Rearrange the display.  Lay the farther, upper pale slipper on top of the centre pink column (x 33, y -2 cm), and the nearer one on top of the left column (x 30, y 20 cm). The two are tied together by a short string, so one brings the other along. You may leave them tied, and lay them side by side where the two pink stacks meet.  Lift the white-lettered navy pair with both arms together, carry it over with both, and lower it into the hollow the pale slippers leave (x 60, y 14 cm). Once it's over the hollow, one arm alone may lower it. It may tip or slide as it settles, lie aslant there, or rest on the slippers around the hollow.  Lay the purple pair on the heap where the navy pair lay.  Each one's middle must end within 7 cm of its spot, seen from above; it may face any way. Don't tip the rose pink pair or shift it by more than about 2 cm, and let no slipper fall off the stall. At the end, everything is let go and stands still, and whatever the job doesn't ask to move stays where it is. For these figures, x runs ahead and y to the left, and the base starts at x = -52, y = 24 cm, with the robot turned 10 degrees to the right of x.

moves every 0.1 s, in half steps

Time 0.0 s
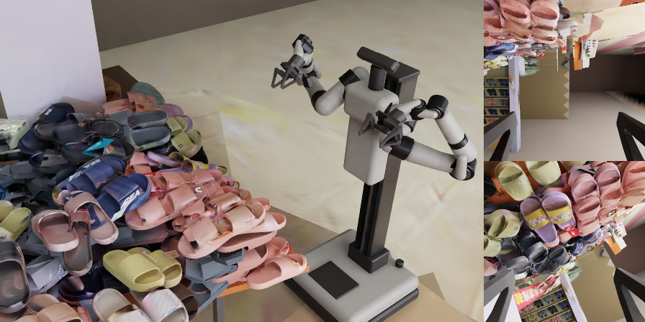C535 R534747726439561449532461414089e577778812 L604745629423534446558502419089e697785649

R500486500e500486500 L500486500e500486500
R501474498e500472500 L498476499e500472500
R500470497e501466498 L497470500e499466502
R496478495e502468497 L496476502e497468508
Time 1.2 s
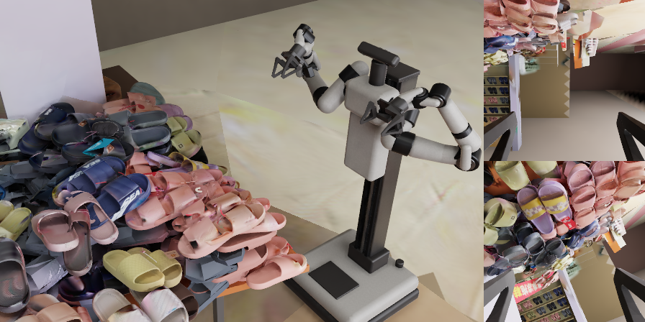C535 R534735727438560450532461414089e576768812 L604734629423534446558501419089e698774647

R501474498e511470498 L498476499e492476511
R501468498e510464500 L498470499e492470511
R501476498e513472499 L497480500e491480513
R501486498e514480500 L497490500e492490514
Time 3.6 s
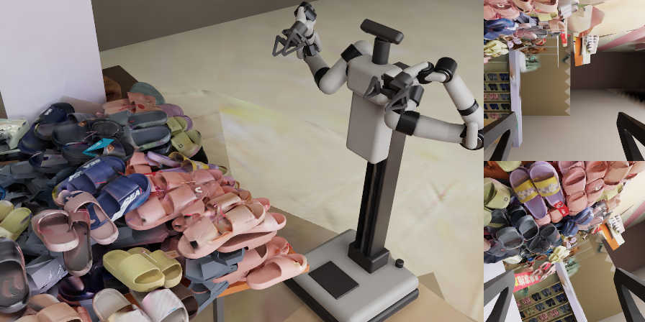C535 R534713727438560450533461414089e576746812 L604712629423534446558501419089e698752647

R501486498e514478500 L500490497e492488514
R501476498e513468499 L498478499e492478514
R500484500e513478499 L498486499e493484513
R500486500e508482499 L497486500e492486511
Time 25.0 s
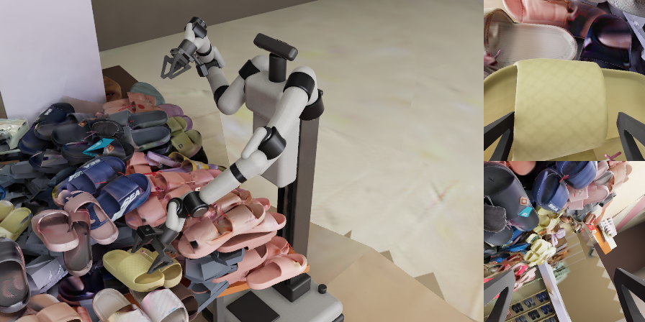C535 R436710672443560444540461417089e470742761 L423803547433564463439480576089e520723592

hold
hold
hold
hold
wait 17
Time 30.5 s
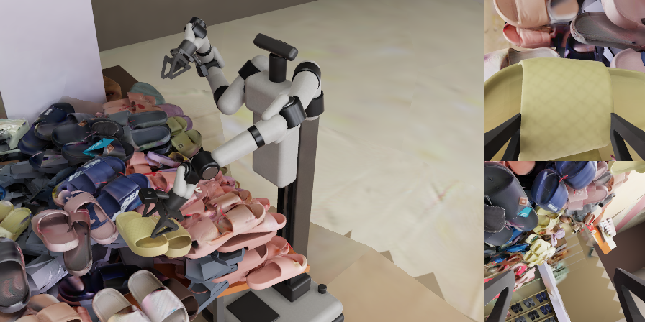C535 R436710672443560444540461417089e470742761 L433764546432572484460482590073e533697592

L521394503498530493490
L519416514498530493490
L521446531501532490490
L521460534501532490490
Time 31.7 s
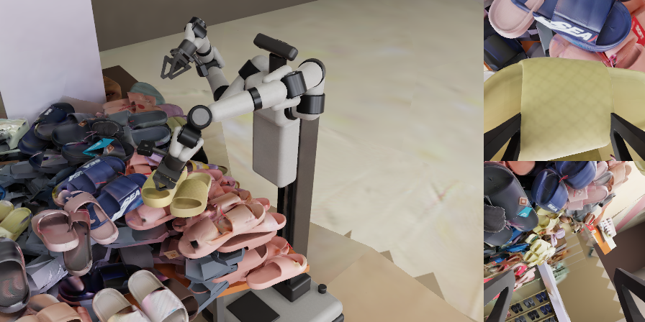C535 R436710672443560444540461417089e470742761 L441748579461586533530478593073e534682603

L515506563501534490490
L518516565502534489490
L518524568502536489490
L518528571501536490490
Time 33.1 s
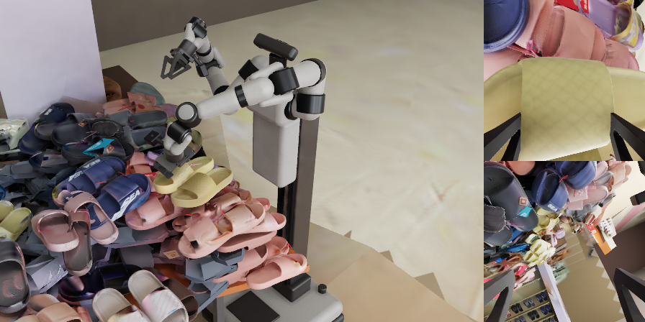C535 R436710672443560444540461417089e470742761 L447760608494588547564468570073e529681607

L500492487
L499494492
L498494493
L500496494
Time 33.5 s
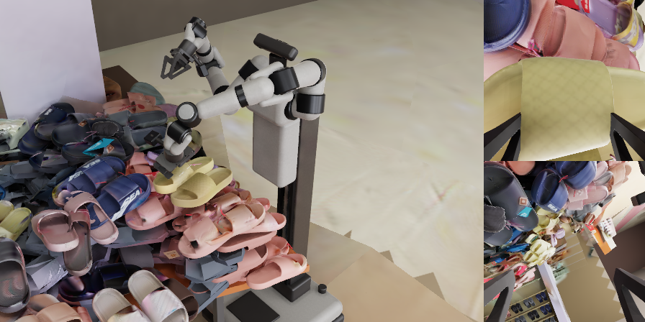C535 R436710672443560444540461417089e470742761 L447759608494588546564468570073e529681607

L500496497
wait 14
L501504498
L503508497497500497490
L503520497497500495490
L503530497495500493490
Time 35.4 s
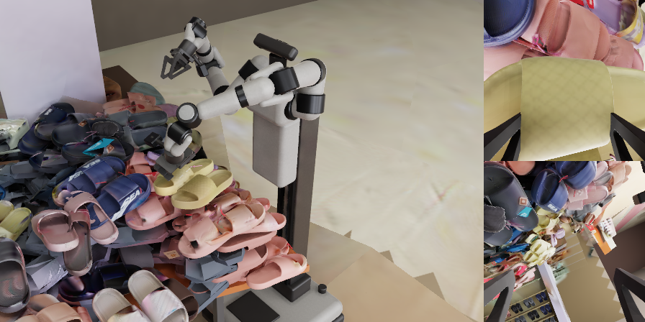C535 R436710672443560444540461417089e470742761 L447760605494589545563469571073e529682607

L503538500495500493490
L506544502497502492490
L503538500497500495490
L502530501
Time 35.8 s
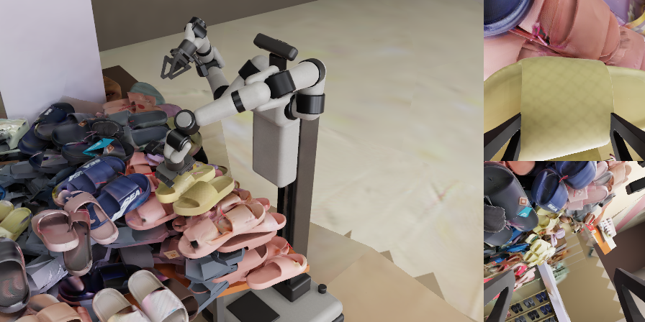C535 R436710672443560444540461417089e470742761 L448767605497590543563468571073e526684606

L500522503
L500514506
L500512506
L500510503
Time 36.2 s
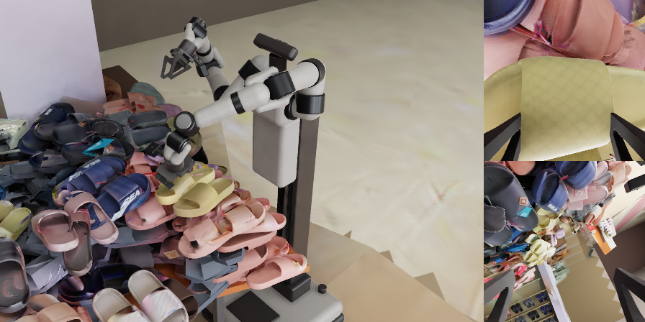C535 R436710672443560444540461417089e470742761 L448768605497590543562468571073e526685606

L500508503
L502508504
L502508504
L502508504
L502506504
L502504501
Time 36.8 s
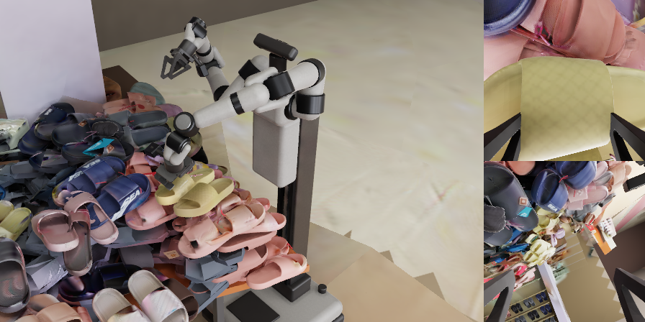C535 R436710672443560444540461417089e470742761 L447769605497591542563469571073e526685606

hold
hold
hold
hold
L503500500500500500518
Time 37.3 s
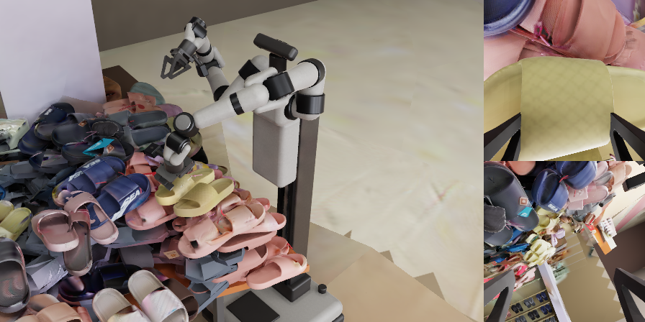C535 R436710672443560444540461417089e470742761 L447769605497591542563469571073e525685606

L501498498500500500518
L502498501501500498516
hold
hold
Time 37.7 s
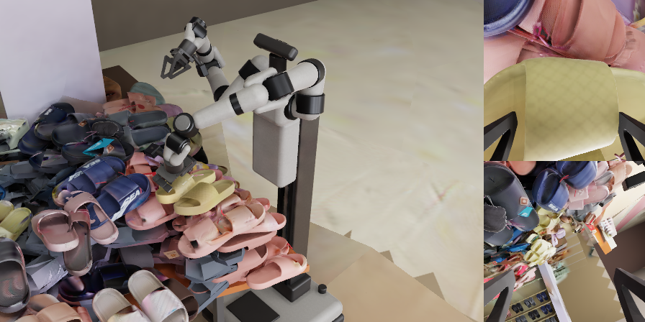C535 R436710672443560444540461417089e470742761 L447770606498591542563468571089e525685606

L500496500
L497494500
L497486497
L497482497
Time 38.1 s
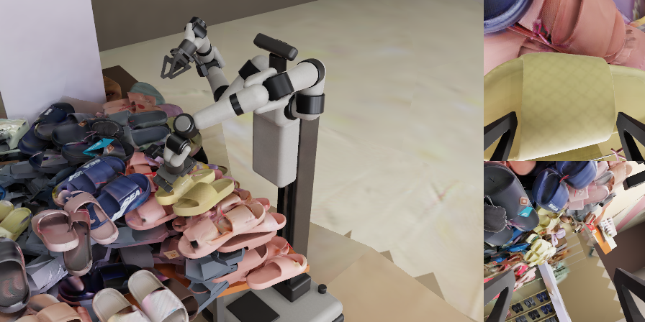C535 R436710672443560444540461417089e470742761 L448770605498590543562467571089e525685606

L497470492499502502500
L495460485
L487442473491502508500
L479434469487502512500
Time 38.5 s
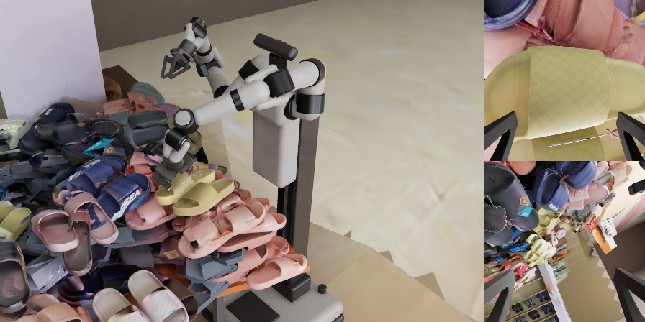C535 R436710672443560444540461417089e470742761 L447764602498592540563470572089e526683607

L467422464482504521500
L458416456478504526500
L460422455478502526500
L460430461479504524500
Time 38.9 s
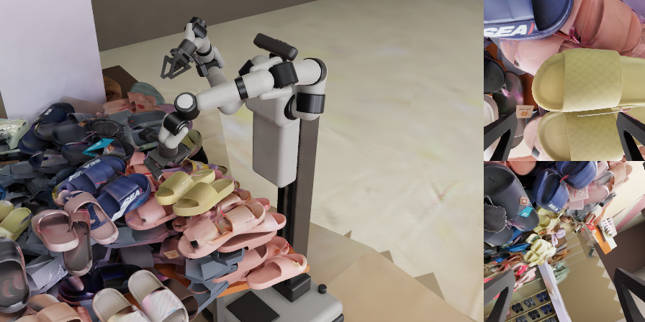C535 R436710672443560444540461417089e470742761 L441751594486595528567488573089e529679610

L471448472484504518500
L479460482488502514500
L485474493493502508500
L490482497498502506500
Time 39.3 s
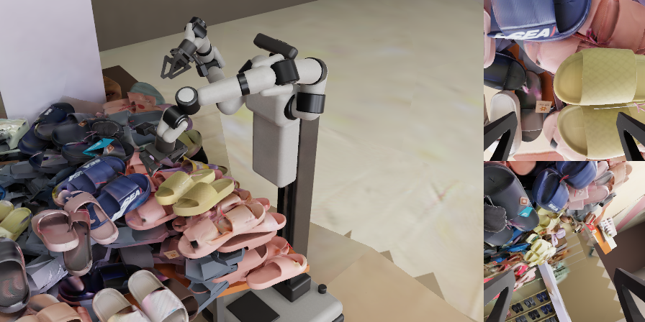C535 R436710672443560444540461417089e470742761 L439746591481596522568497573089e529677611

L492486501
L493488505
L495488503
L493488502
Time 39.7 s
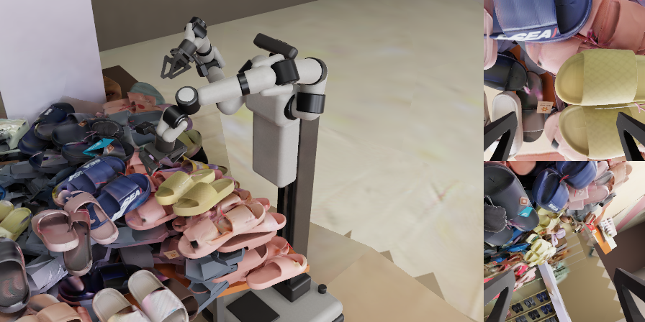C535 R436710672443560444540461417089e470742761 L438746591480595522568497573089e529677611

L496490502
L496492502
L497494500
L500496500
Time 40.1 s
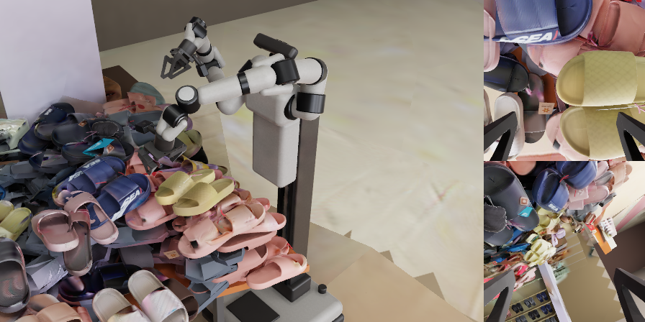C535 R436710672443560444540461417089e470742761 L438745591479595522569498573089e530677611

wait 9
L499502502e498500499
L495516503496504499500e496508489
L491536508493510499500e492518475
L485554511493512499500e490532462
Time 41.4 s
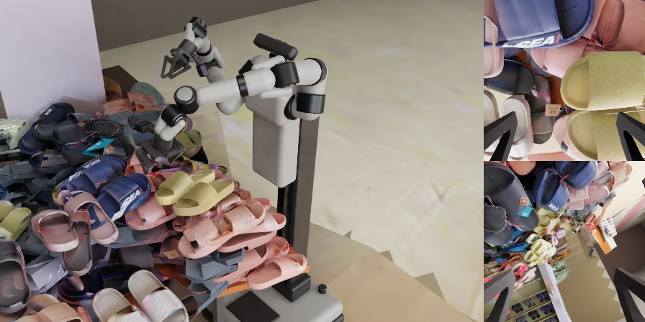C535 R436710672443560444540461417089e470742761 L435748592479596518573503568089e529679609

L482562508492514501500e491544452
L472554508489514507500e492550448
L465544504490514512500e493554449
L461534496489512516500e495558451
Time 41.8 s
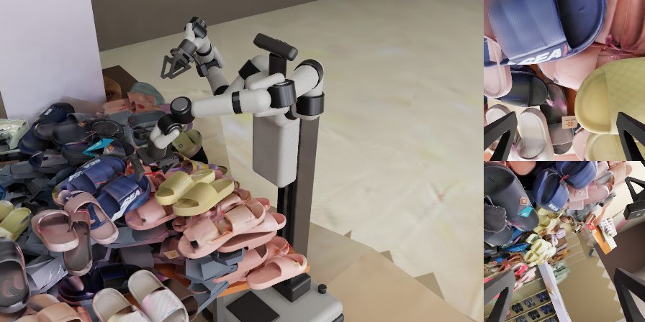C535 R436710672443560444540461417089e470742761 L428757594473596512580515558089e528689599

L459522489486508520500e499558455
L461510485487504521500e501554459
L466502484489502519500e502548467
L474498481491500516500e502538476
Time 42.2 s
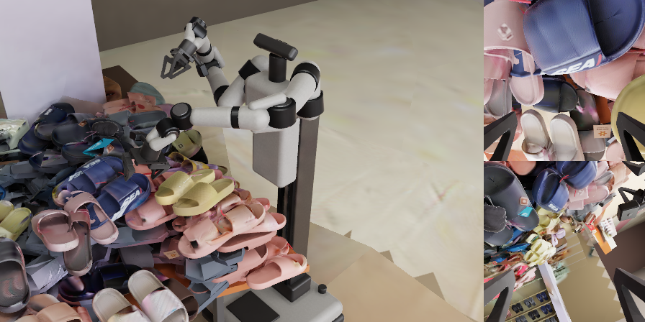C535 R436710672443560444540461417089e470742761 L420757591459591503579534551089e528698592

L488500487495498509500e503524484
L498502493e501510493
L501502496
hold
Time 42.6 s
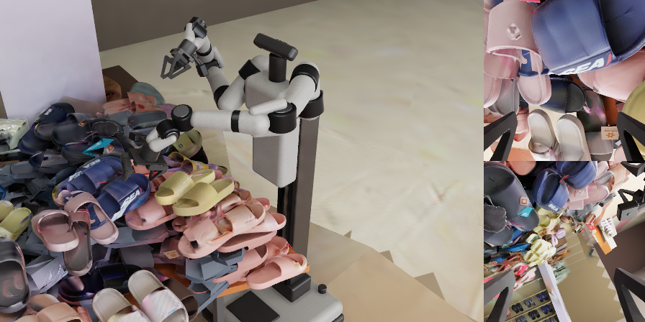C535 R436710672443560444540461417089e470742761 L419757590456590502578537551089e528701591

hold
hold
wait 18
R499496502e500498500
R489494504498502499500e498498499
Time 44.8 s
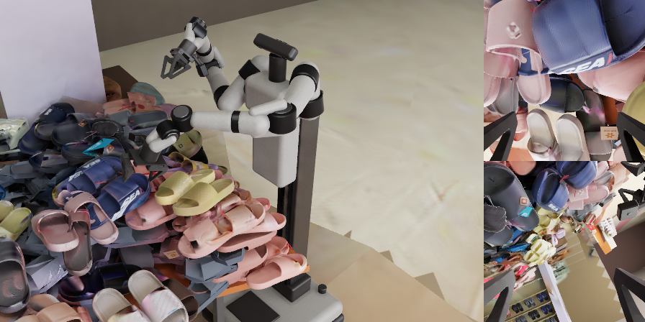C535 R436710672443561445539461417089e470742761 L419757590457590502578536552089e528701590

R478490507494506498500e496500499
R463484513491510495500e494502498
R452476519487512494500e493502496
R441474523484514491500e490504494
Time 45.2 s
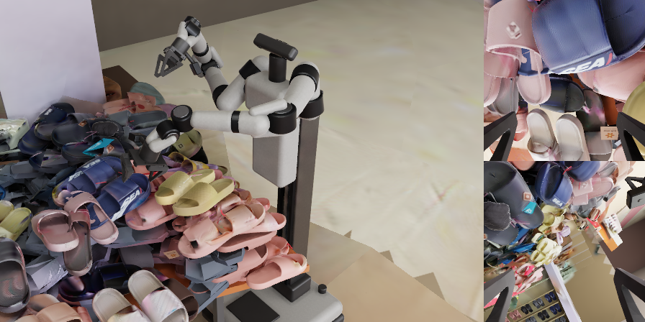C535 R428709674443561445533455417089e469742760 L419757590457590502578536552089e528701590

R431472528482518490500e487506494
R426470531479520490500e485506493
R419472536478520489500e484506491
R412478538478520486500e482508490
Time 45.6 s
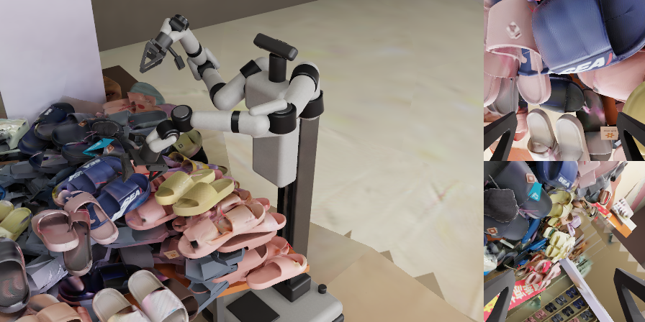C535 R412706680441559445517443420089e465744759 L419757590457590502578536552089e528701590

R408482540476520485500e479508487
R407488538476520485500e476508485
R405494537476520482500e476508482
R405500531476520482500e471508478
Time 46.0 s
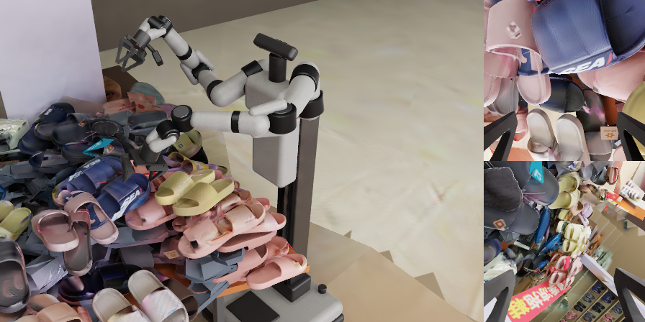C535 R393707687442559444498430428089e461746755 L419757590457590502578536552089e528701590

R405508524477518480500e471508475
R409518514479516479500e468506473
R412524504480514477500e468502470
R418530491483512477500e466500466
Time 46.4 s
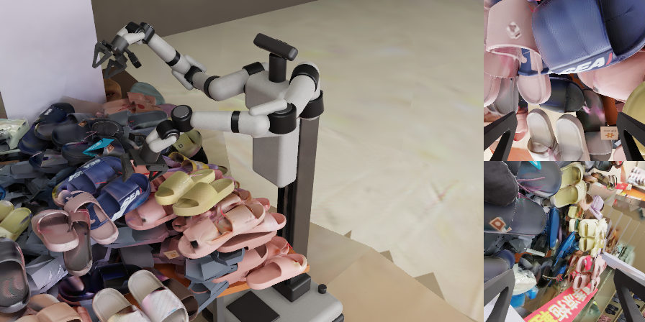C535 R374715688447562443478424439089e454747750 L419757590457590502578536552089e528701590

R425534477485510477500e464498462
R435536462488508480500e466494460
R444538449491506479500e465492457
R451538437496502480500e465488454
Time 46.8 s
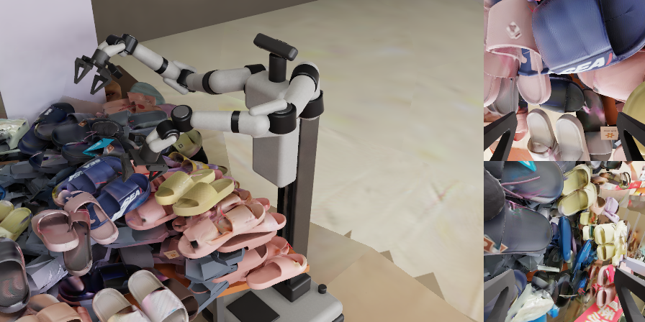C535 R361727679455568442462427443089e447747742 L419757590457590502578536552089e528701590

R460538426499500483500e467482453
R470534421502500486500e470480456
R481530418503498487500e471478454
R489528414506496490500e474474454
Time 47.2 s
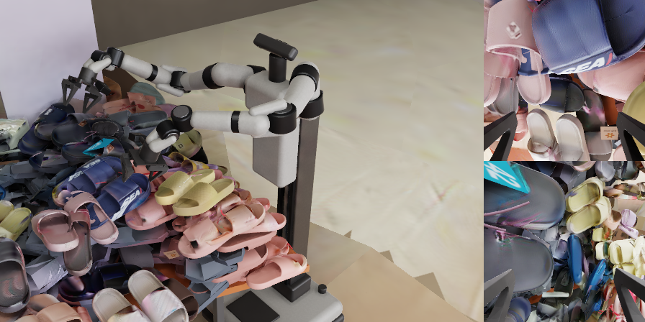C535 R356738663465575444454434440089e441744733 L419757590457590502578536552089e528701590

R496526412509496492500e477472454
R503522416511496493500e480470456
R507516421511494496500e483470459
R510512430513494500500e486470461
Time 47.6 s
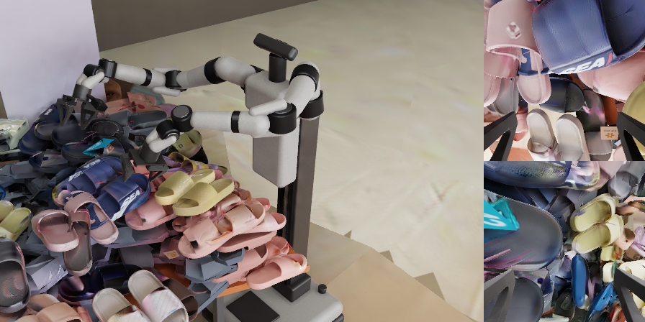C535 R358745647472582451454443432089e437739725 L419757590457590502578536552089e528701590

R511510435514496502500e489472464
R513508442511496502500e490472468
R512506452510496503500e494474474
R508502462510496503500e495478478
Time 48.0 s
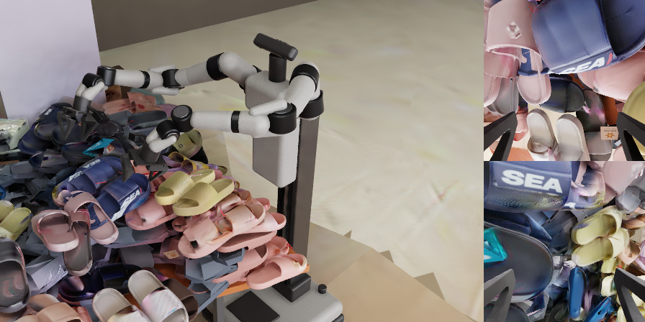C535 R361749636473586458457450425089e436734719 L419757590457590502578536552089e528701590

R506500471507498504500e496480480
R504498480506500502500e498486487
R502496489e499490492
R500494494e500494494
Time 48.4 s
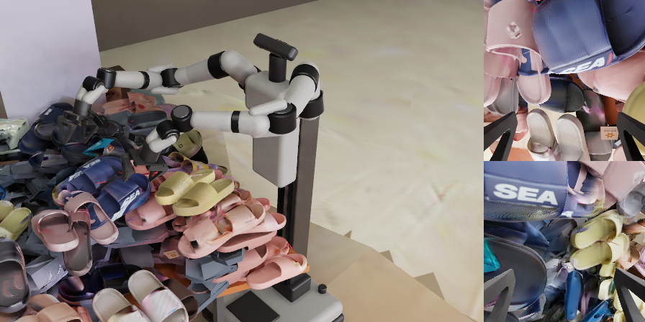C535 R362750632472588460458452423089e435732716 L419757590457590502578536552089e528701590

R497496500
R497496500
hold
R497496500
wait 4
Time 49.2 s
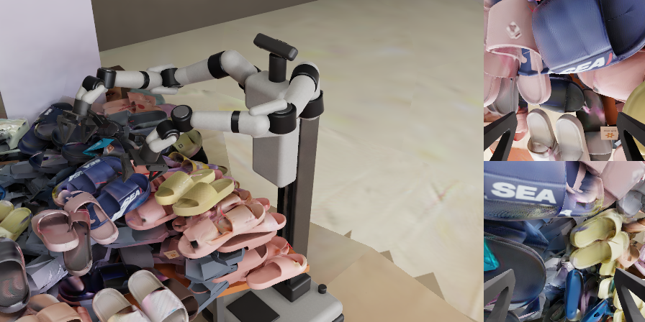C535 R361750632472587460458452423089e435732716 L419757590457590502578536552089e528702590

R498508496501498498460 L497508500502504501460
R497518492504496498460 L494518500505506504460
R497542485507490495460 L489544498506510505460
R498556477508488494466 L484560494508512507475
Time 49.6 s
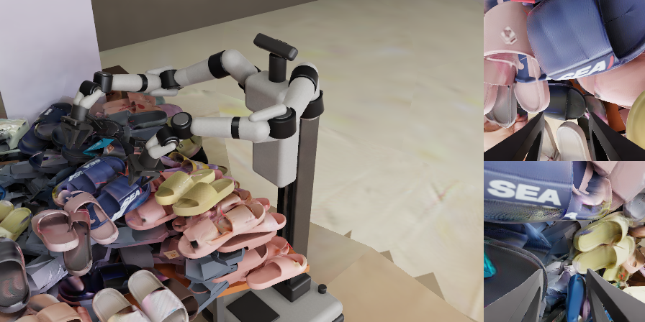C535 R360756631475589463459456420032e435732712 L417763589455589506579537549036e528706589

R495568478509488492482e498488453 L480574499509514508491
R495572475508488491495e498486443 L478578505509516508500
R493558478507490492500 L477570512508514507500
R495548478504492495500 L478560513506512505500
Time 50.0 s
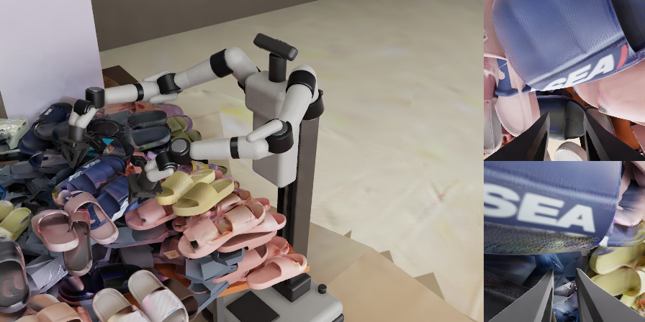C535 R359773628484594469461465415020e435732702 L414778588452587514581538544030e526716587

R497530479 L482542511505510504500
R499522483498496499500 L487532510503506503500
R498512490 L488518508
R499506492 L489508509
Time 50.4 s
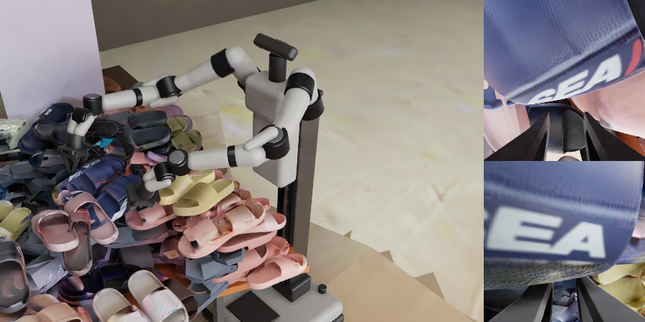C535 R358778626485594469462466414020e435732697 L412785588452586517582537543030e523721588

R501502496 L492500509
L493496508
R501496498 L495494506
R501496498 L495494506
R501494498 L496494505
R500496500 L496494505
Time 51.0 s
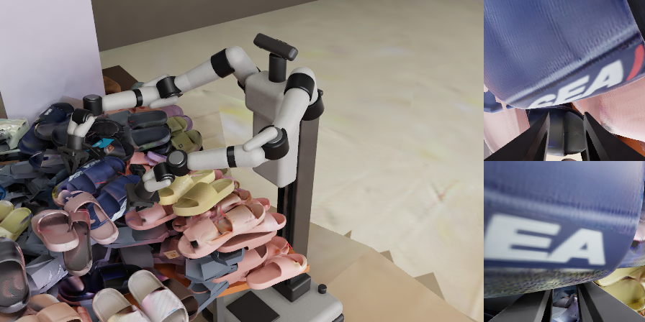C535 R358778625485594469463466414020e435732696 L412785589452586517582538542030e523721588

R501496498 L496496505
L497496503
hold
hold
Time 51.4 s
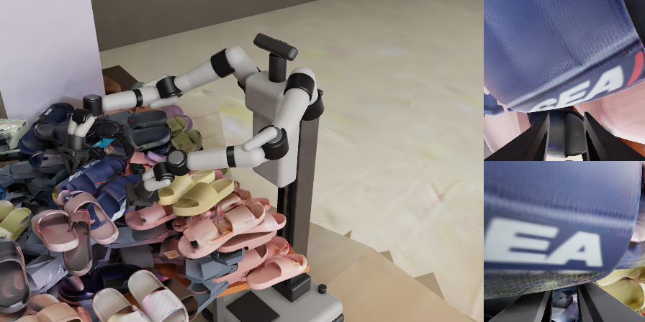C535 R358778625485594469463465414020e435733697 L411785589452586518582538542030e523721588

hold
R510498488 L494494513
R521498479 L485492524
R524498478 L482490530
R525502480 L479490534
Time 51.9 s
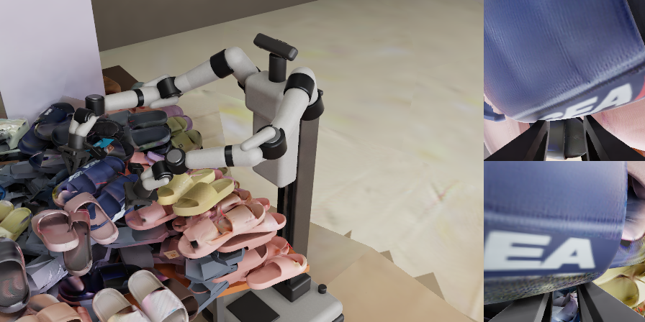C535 R359776623482593468462463415020e435734699 L410785590452586516582538543030e521721589

R531504474 L477488539
R534506469501494496500 L475486544502506501500
R540510463501492496500 L474484552503508503500
R542510460498492496500 L473482556502508504500
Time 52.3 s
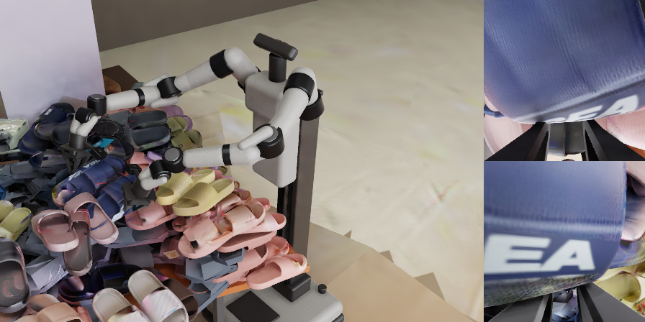C535 R360775623480593470460465416020e435734700 L409786589453587514581537545029e520721590

R546512455498490496500 L471478562503510505500
R550516454498490493500 L470478566505510507500
R550518454498488493500e502498491 L472478566505512507500
R550518454498486493500e502498489 L472478566505512507500
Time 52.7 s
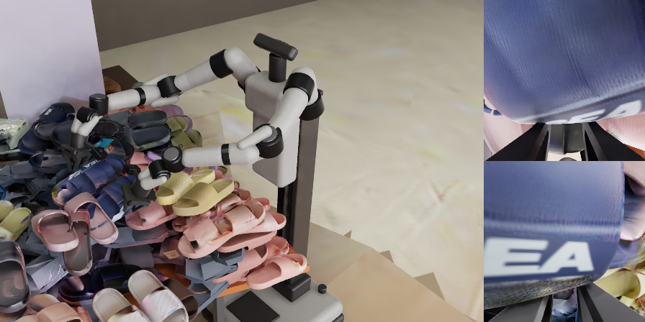C535 R360775623479593471459465416020e435734701 L409786589454588513581536546028e519721590

R549518455497486492500 L475478566505512507500
R548520454497486492500 L475478566505512507500
R548520454497486492500 L475478566505514507500
R548520454497486492500 L475478566505514507500
R548520454497486492500 L475478566505514507500
R548520454497486492500 L475478566505514507500
R548520454497486492500 L475478566505514507500
R548520454497486492500 L475478566505514507500
R548518454497486492500 L475478566505514507500
R548520454497486492500 L475478566505514507500
R548512454497486492500 L477472567505514507500
R549506455495486490500 L477464567503514505500
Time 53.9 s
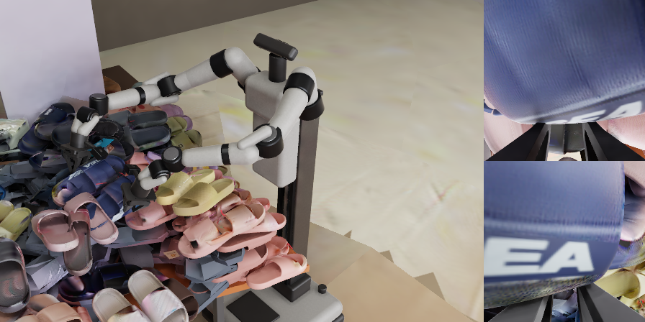C535 R360774623479593471459465416020e435733702 L409786589454588512581536546028e519721590

R551490456492486491500 L478446568502514504500
R549474458491488492500 L478428571500514506500
R545456463491488492500 L473404574499516507500
R545448463489488491500 L472394576498518506500
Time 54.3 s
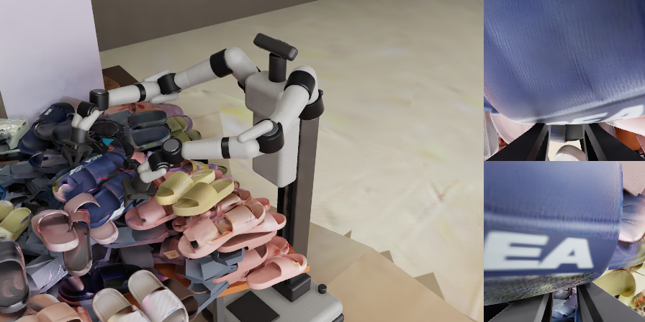C535 R362769624482593468457463417020e435731704 L410779589457590509582535546028e520716591

R546440453487488494500 L473390569498518509500
R550436442487488497500 L476392559498518511500
R552434424489488498500e500468482 L479394540498520511500
R553432411487490500500e502464470 L478392526498520511500
